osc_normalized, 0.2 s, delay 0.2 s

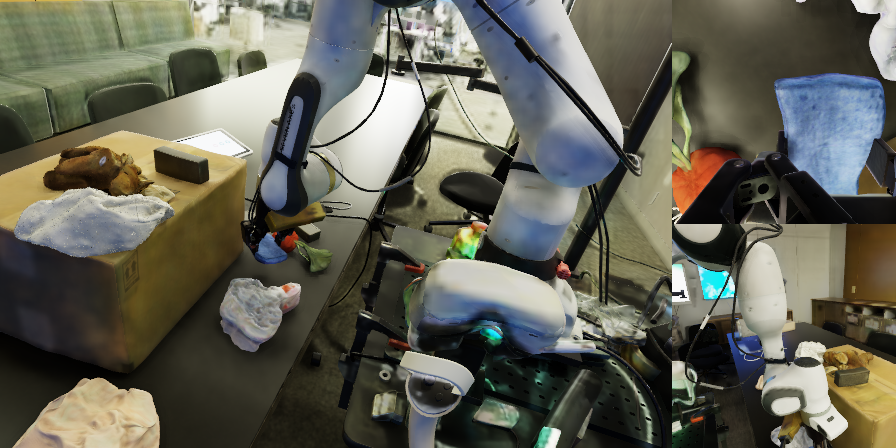R 499 -120 89, 10 -9 -99, 61 79 -1, 58. Camera 177 666 688, 17 -84 -51, -94 -29 16

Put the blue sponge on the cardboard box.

[0.002, -0.001, 0.309, -0.010, -0.015, 0.070, 0.58]
